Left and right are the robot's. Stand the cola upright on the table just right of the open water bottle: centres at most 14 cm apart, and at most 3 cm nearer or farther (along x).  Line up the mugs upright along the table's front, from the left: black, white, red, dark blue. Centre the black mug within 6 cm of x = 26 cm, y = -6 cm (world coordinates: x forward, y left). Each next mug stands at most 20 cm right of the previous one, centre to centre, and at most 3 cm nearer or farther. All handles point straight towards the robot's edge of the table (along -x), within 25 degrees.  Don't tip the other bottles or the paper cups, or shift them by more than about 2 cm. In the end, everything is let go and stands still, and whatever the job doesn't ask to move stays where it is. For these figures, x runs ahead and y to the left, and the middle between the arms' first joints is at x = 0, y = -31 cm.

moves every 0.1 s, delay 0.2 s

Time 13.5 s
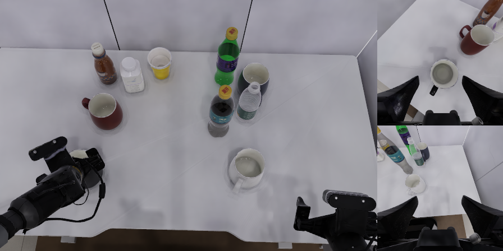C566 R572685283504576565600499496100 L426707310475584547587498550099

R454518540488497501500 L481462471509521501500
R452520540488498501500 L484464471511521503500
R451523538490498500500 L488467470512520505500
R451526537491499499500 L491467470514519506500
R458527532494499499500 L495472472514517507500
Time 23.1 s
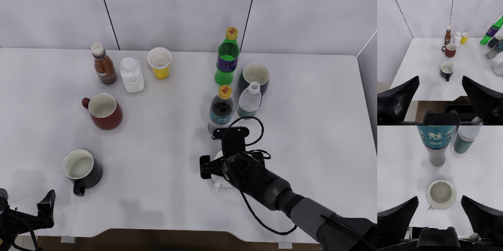C566 R527710311498593536599498510098 L417675288501561579600500499099

R498531507
R498524507
R499515505
R499510503
R499505502
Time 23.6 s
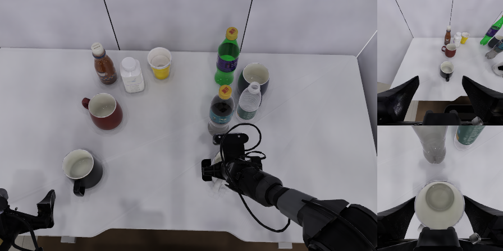C566 R528723314497593537600499510098 L417675288501561579600500499099

R500502501
R500501500500500500460
R500500500500500500460
R500500500500500500460
R500500500500500500460
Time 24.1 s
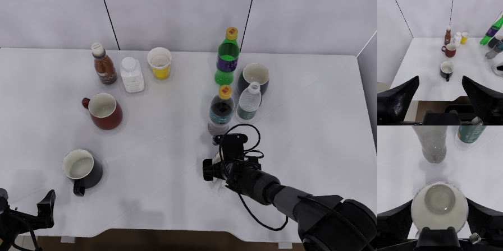C566 R528725314497593538600500510090 L417675288501561579600500499099

R500500500500500500460
R500491500
R500482500
R500470500
R499457502
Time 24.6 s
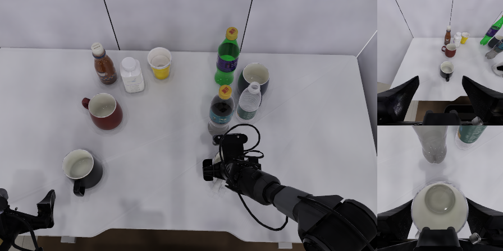C566 R528725314497593537599499510090 L417675288501561579600500499099

R495462505503501503490
R493472506503500503490
R493483506503500503490
R494486505503500503490
R493486506503500503490
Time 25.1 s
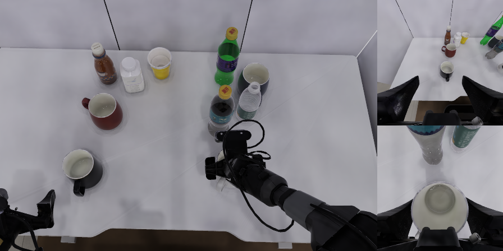C566 R529718313499594535600497509090 L417675288501561579600500499099

R493486506503500503490
R494488505502500503490
R496492503
R498496501
hold
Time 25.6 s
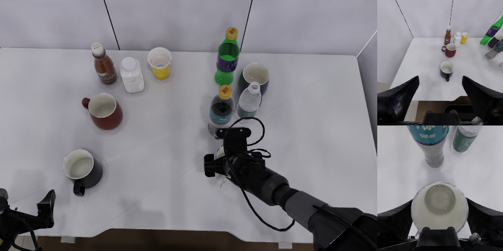C566 R528715314497593537600499509090 L417675288501561579600500499099

hold
hold
R489499500501497500490
R477498500501495500490
R458497500501491501490
R445499500501488500490
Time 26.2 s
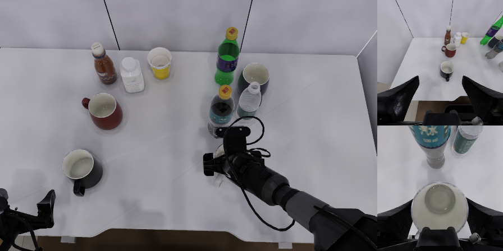C566 R526714314496593537600500510090 L417675288501561579600500499099

R434500498500486500490
R428500496500485499490
R425501493499485499490
R425502492499485499490
R426504490499484499490
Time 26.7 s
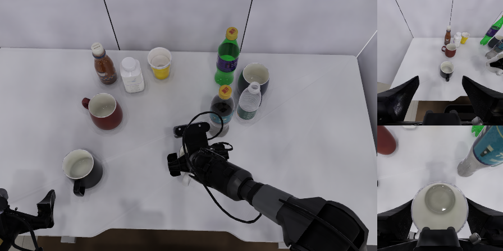C566 R502712316489592538596501527090 L417675288501561579600500499099

R427505489500484499490
R433507489500485499490
R439508489500487500490
R453512491500489500490
R463515492500491500490
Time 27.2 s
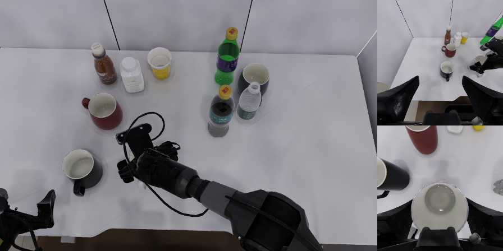C566 R472713314481592534588501547090 L417675288501561579600500499099

R478520495500495499490
R489524498
R496521499
R496516501
R497509501
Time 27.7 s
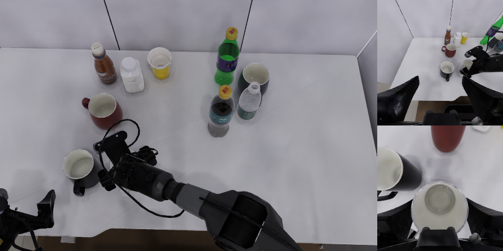C566 R461721312480593531583500555090 L417675288501561579600500499099

R498506501
R499504501
R499503501
R500503501
R500503501
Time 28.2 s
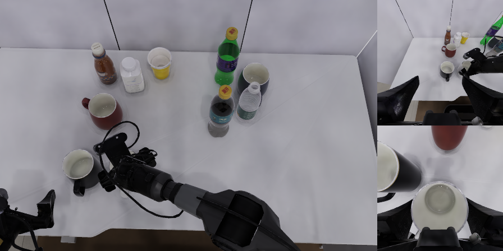C566 R461723312479593531584501555090 L417675288501561579600500499099

R500503500
R500502500
hold
hold
hold
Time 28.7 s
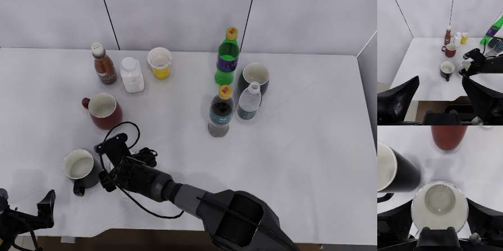C566 R461724312479592532583500555090 L417675288501561579600500499099

hold
R500500500500500500514
R500500500500500500510
R500500500500500500509
R501502499
R502504499
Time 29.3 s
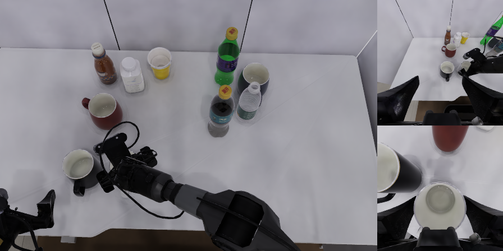C566 R460723312477592533583501556098 L417675288501561579600500499099

R502504499
R504493497
R506481495
R509468493
R511459491
R521457491498501500500
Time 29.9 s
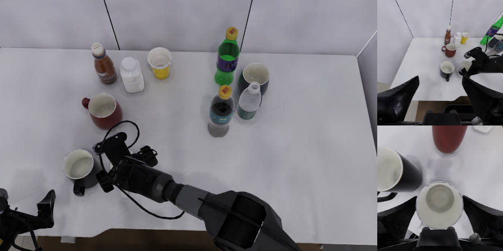C566 R461720312478592533583500555098 L417675288501561579600500499099

R530458491
R547461491497501500500 L503500507497504501500
R560466492497501499500 L507500514494507503500
R569470495497502500500 L511501527489514504500
R572472495498502500500 L513502536486518506500
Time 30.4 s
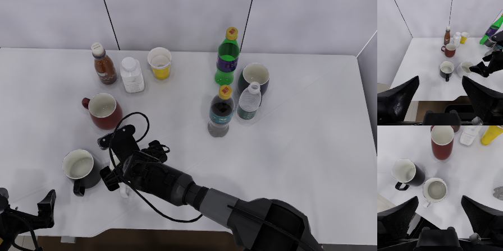C566 R470700308476591533583502555098 L417675289503562578600500497099

R573475494499502501500 L516504545485523506500
R572477493500502502500 L517506549484526505500
R572479492501503503500 L515509551484528505500
R571479491502503503500 L514511552485529504500
R571481489504504504500 L513516551485530503500
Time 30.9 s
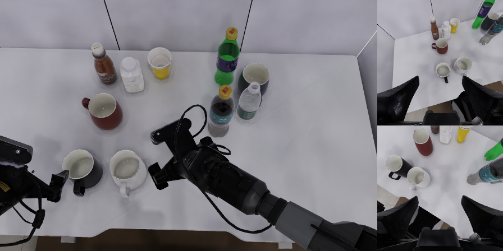C566 R499686305475590535585504552098 L423676305515577561595506468099

R572482488505504503500 L513519551485530502500
R572484486506505503500 L512524552487531501500
R571485484507506502500 L511527552488532501500
R564488482507506501500 L513535555492533501500
R558491481506506501500 L514542556495533501500
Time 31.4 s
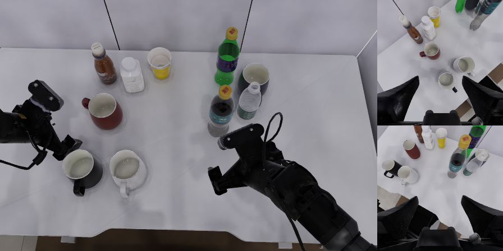C566 R529675301472584546588504547098 L429684329530589536573503432099

R545495483505505500500 L515546554499531501500
R535497485504504500500 L517547550500529500500
R519501490 L515539539500524499500
R508504494 L512532530499520499500
R501506496 L510527516498513498500
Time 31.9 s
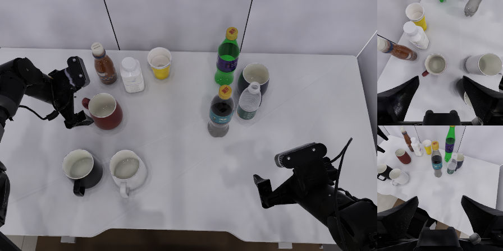C566 R549669295475578558592501539098 L435701353538591518539503408099

R500507497 L510526506497508498500
R500507497 L509518499496505497500
R500507497 L507510498497503498500
R500506498 L505504498498501498500
R500504499 L505502498
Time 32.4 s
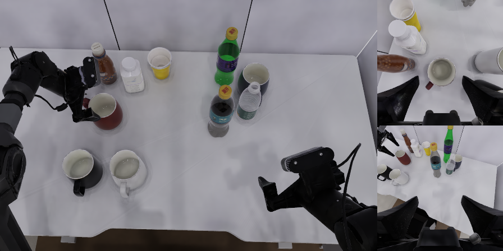C566 R551668293475577559592501539098 L438711360540591512525501403099

L504502497
L504502497
L504502497
L503502497
L502502497
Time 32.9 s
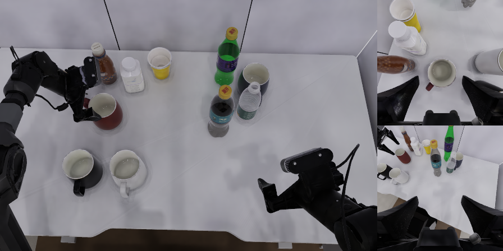C566 R551669293475578558592501539098 L438711360541591512525501403099

L501502498
L500502498
L500502498
hold
hold
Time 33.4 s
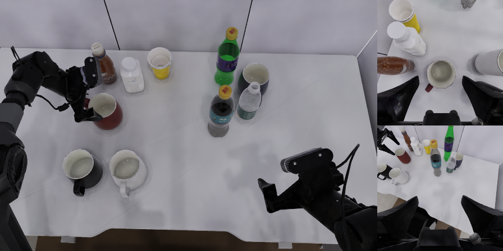C566 R551669293475578558592501539098 L439711360541590511525500403099

hold
L502513500
L505526501
L507535503
L507536506
L505528507503499500500
L503521507503499500500
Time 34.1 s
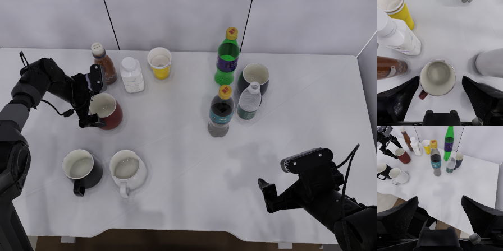C566 R551669293475578558592501539098 L441720358542591508524497403099

L502514505
L501509505
L501505504
L500503504
L499501503502500500460
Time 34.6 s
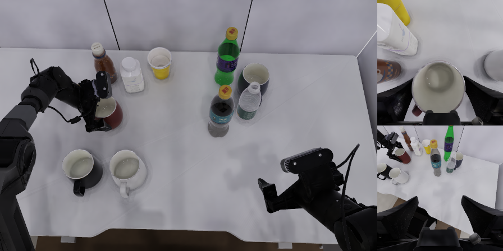C566 R551669293475578558592501539098 L442727359542590509524498403099

L499500503502500500460
L499500503502500501460
L499500503501499501460
L499500502501499500460
L499491502
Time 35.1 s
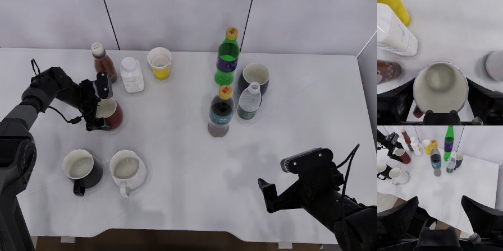C566 R551669293475578558592501539098 L442727359542590509524499403092

L499482502
L499470501
L499458502
L499460504
L499468506503500501490
L499478506503500501490
L499483504503500501490
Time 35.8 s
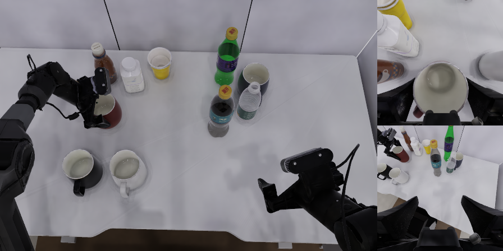C566 R551669293475578558592501539098 L442722359542590508524497403092

L499483504503500501490
L499484505503500500490
L500486504
L500490503
L500495501
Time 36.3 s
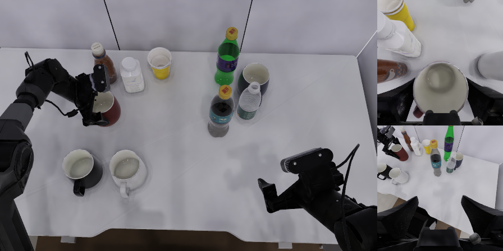C566 R551669293475578558592501539098 L442719359542590509524498403092

L500498501
hold
hold
hold
hold
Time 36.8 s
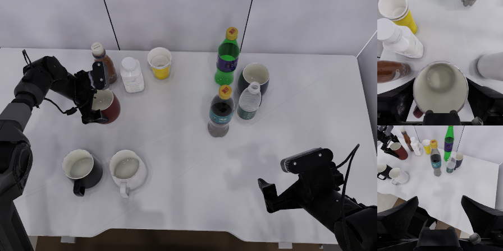C566 R551669293475578558592501539098 L442717360542590510524500403092

L506496501500495500490
L513492502500490500490
L525485504501482500490
L533481504501476499490
L536480502501472499490
L537480501501470499490
L536482498501468499490
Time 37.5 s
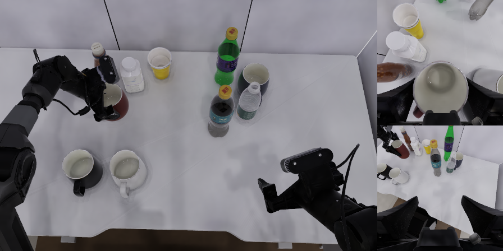C566 R551669293475578558592501539098 L450711361539590517542499409092

L535484496501467499490
L533487493501467499490
L531489491501468499490
L529491488502469499490
L527493486502470499490
